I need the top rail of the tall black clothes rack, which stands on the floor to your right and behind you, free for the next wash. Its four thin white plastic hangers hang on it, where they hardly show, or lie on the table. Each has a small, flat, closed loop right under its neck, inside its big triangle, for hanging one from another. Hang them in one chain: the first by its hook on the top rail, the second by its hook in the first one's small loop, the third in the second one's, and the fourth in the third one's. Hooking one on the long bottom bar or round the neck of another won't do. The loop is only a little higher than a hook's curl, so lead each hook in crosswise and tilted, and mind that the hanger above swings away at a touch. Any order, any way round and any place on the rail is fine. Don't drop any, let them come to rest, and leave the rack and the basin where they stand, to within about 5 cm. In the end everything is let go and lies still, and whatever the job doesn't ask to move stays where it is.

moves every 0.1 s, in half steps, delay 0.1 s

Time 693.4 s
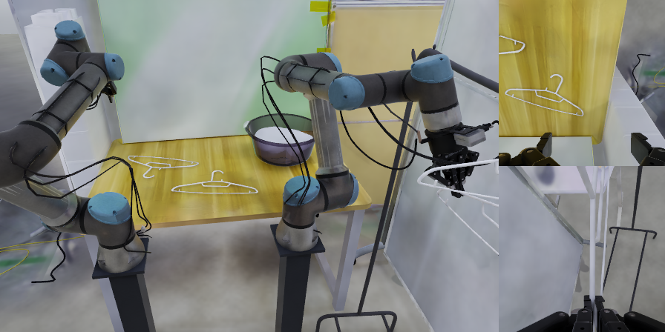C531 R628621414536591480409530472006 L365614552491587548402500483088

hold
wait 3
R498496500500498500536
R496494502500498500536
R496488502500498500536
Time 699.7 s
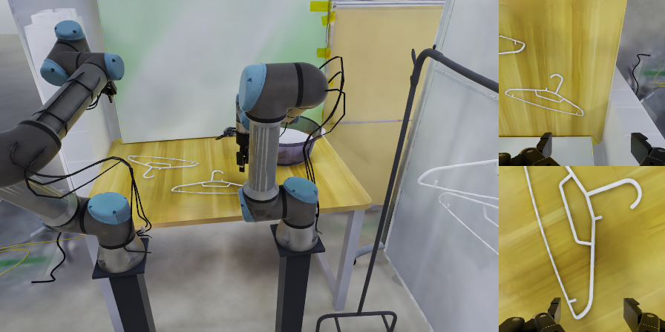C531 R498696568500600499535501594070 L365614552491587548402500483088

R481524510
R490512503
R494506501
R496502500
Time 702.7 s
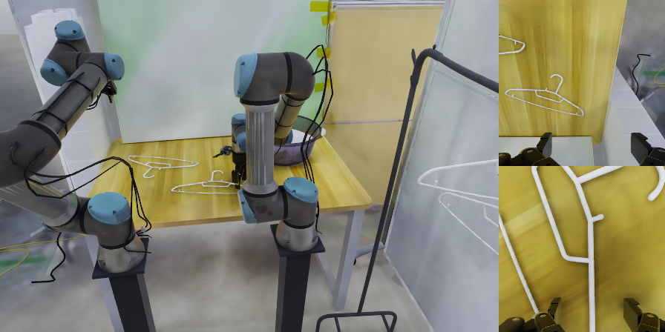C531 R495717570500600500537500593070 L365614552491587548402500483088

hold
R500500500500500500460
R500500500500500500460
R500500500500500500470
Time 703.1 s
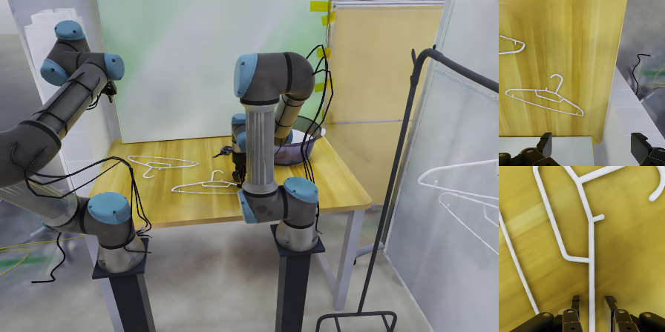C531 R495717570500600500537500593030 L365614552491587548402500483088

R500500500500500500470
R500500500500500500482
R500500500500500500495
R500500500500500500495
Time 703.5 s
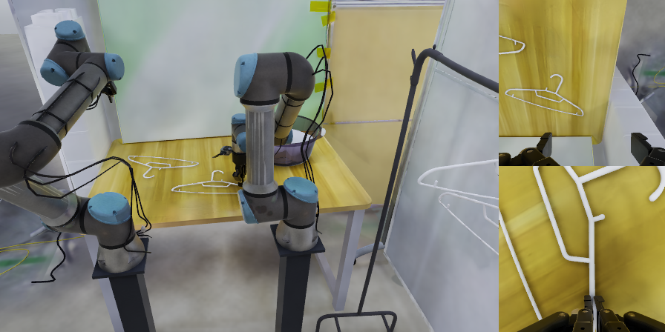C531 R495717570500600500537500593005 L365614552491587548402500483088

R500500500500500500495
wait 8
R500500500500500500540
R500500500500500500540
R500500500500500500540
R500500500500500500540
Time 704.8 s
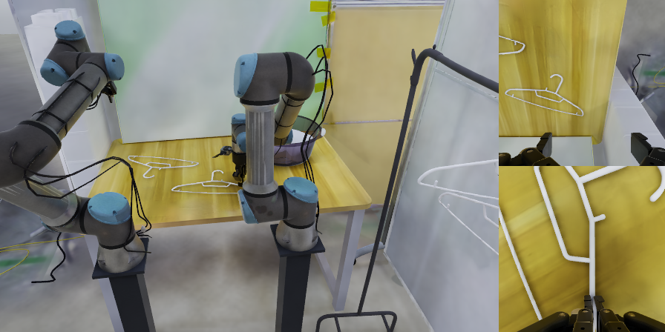C531 R495717570500600500537500593018 L365614552491587548402500483088

R500500500500500500538
R500500500500500500523
R500500500500500500511
R500500500500500500511
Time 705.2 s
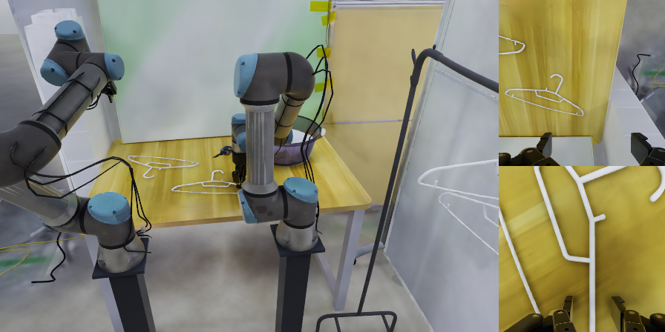C531 R495717570500600500537500593054 L365614552491587548402500483088

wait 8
R500502500
R500504500
R500504500
R500504500500500500460
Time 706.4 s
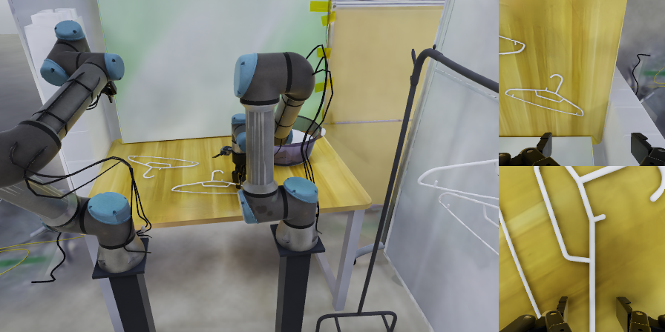C531 R495717570500600500537500593056 L365614552491587548402500483088

R500502500500500500460
R500502500502500500460
hold
R500500500500500500460
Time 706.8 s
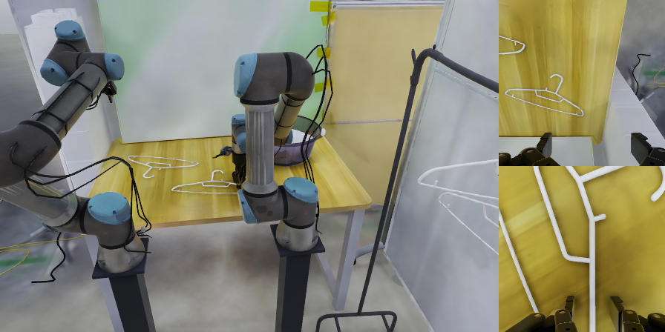C531 R495717570500600500537500593027 L365614552491587548402500483088

R500500500500500500473
R500500500500500500484
R500500500500500500484
R500500500500500500495
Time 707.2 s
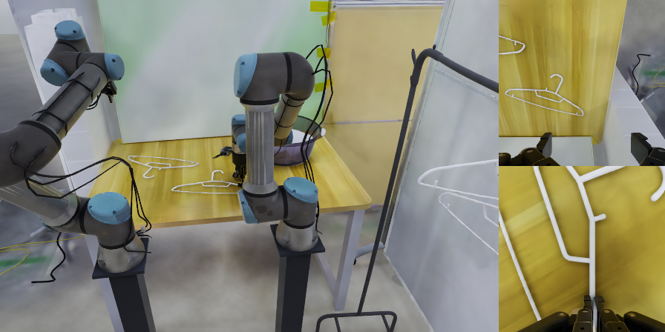C531 R495717570500600500537500593005 L365614552491587548402500483088

R500500500500500500495
R500500502500500500495
R500500500
R500500500
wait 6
R500482500
R500464500
R500440502
R500420502
R508402499500504500495
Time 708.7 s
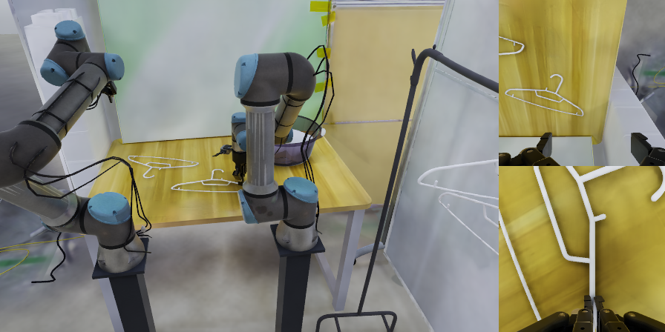C531 R495713570500600500537500593005 L365614552491587548402500483088

R515390493
R542376475496512498495
R566364459494518496495
R598360438493526493495
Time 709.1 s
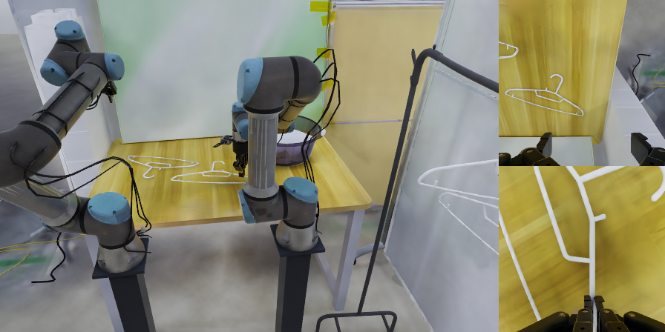C531 R497702569500600499538501592005 L365614552491587548402500483088

R621358422491532491495
R640366408489538491495
R653376397487542489495
R660388387487546489495
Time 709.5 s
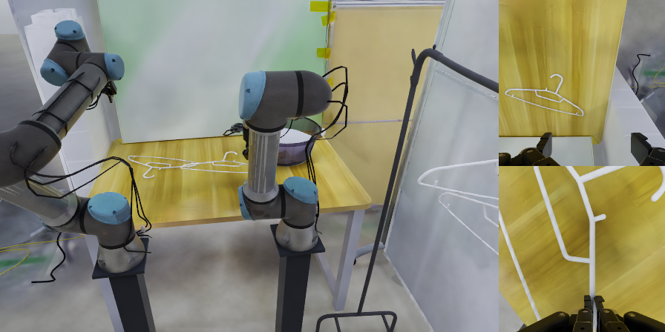C531 R511685560503600495550503587005 L365614552491587548402500483088

R665398380487548489495
R667406376487550487495
R667410372487550487495
R666414368485552487495
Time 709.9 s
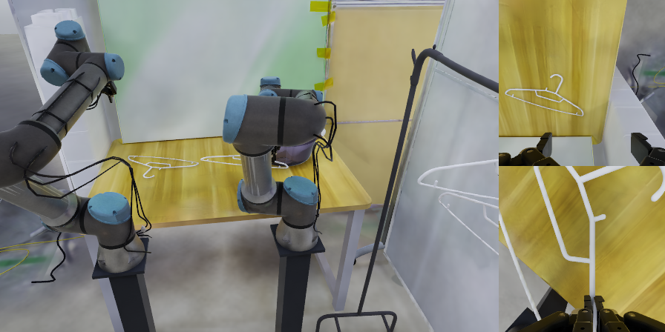C531 R533671545507599487568505574005 L365614552491587548402500483088

R662416363485552485495
R659416359485554485495
R655416355487554483495
R649418350487554483495
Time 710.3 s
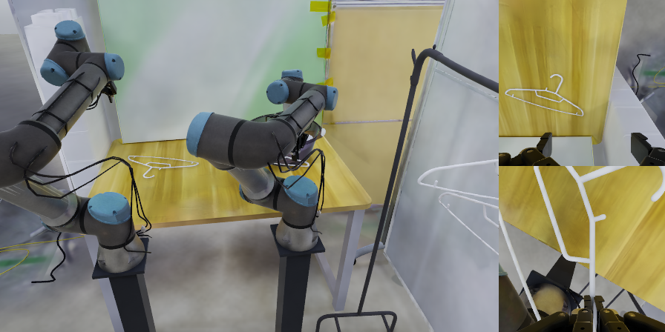C531 R553661529510597480582504557005 L365614552491587548402500483088

R646420346487554483495
R638424341486554481495
R630428338486554481495
R621432334484554481495
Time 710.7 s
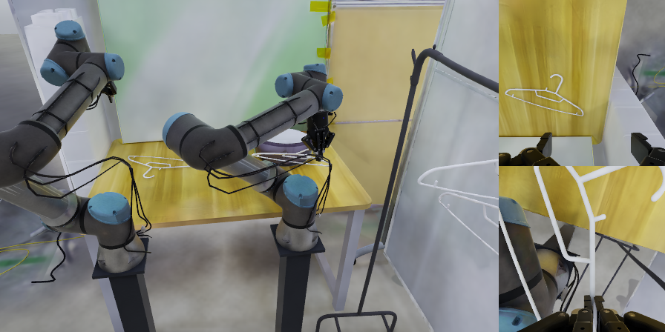C531 R572652511512595472593499537005 L365614552491587548402500483088

R615436329484554479495
R607442322482552478495
R602448316482552476495
R592458309482548476495
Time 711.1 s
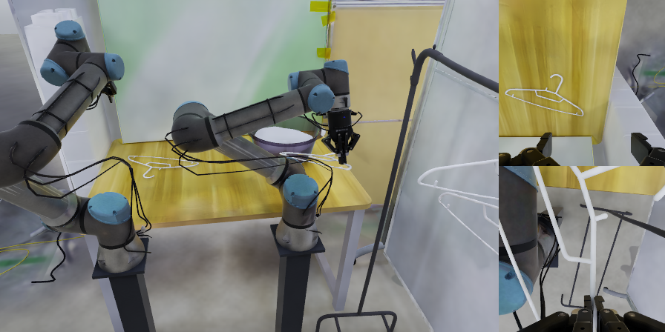C531 R586644491513592464598492516005 L365614552491587548402500483088

R585466304480546474495
R573474297480544472495
R566480293478542470495
R554488284477540466495
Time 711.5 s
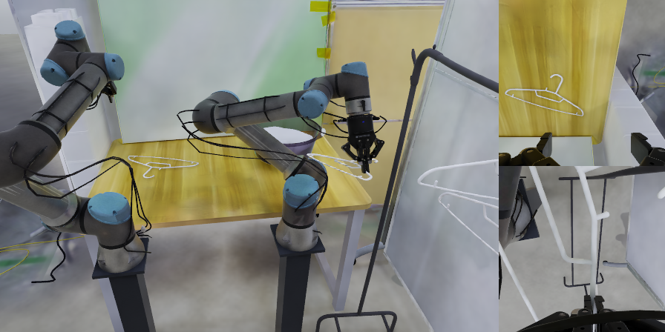C531 R597641468515588455598482498006 L365614552491587548402500483088

R547496279475538464495
R537504272473536460495
R532508270471532457495
R527512275470528455495
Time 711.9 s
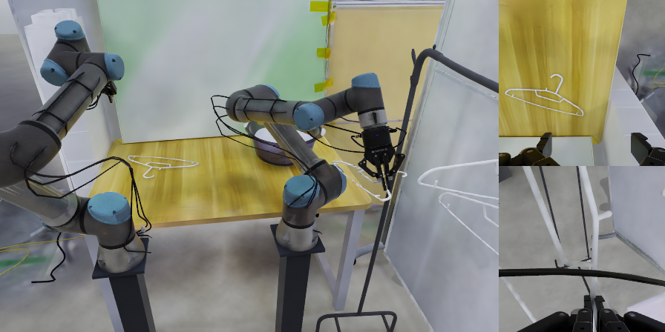C531 R603640446520581445594468486006 L365614552491587548402500483088

R525516279470522453495
R525518295472516453495
R524518309472512453495
R527518328474508452495
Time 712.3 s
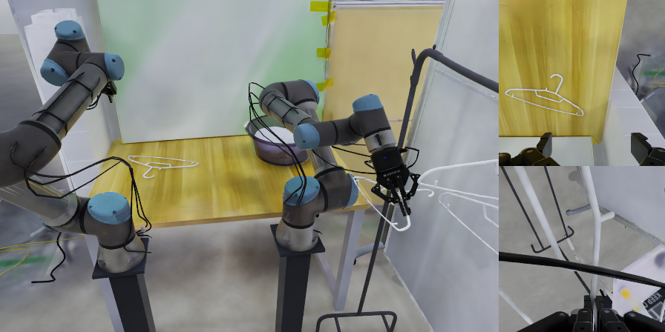C531 R607642416530568433583446482006 L365614552491587548402500483088

R527516342474504452495
R530512358476502452495
R531508370478500452495
R532504386478500454495
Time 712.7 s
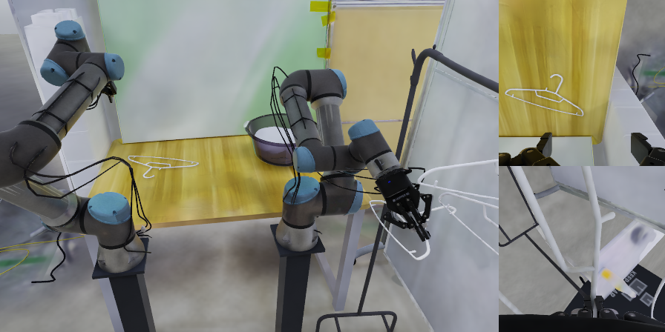C531 R610644399539555427571431486006 L365614552491587548402500483088

R531502396480498454495
R530502408480498456495
R529502418482496456495
R528502428481496458495
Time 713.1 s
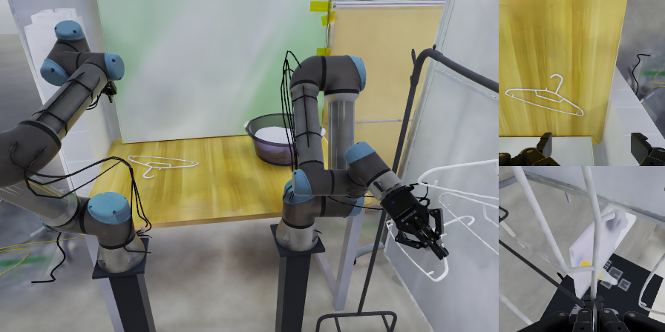C531 R614644386549540422557418493006 L365614552491587548402500483088

R529500436482494456495
R527496442482494456495
R523492448480494454495
R516482453480492456495
